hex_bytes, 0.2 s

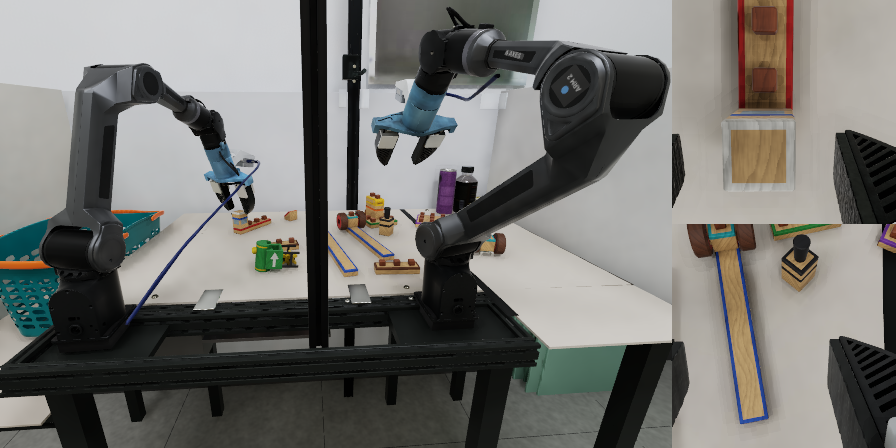R 141 81 722, -12 74 66, 99 0 17, 58. L -277 243 905, 17 95 25, 85 -1 -53, 61. Camera 318, 0 31 95, 100 0 0

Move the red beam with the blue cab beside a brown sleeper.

8008008008008008006097E77F48577FF7F98025F6
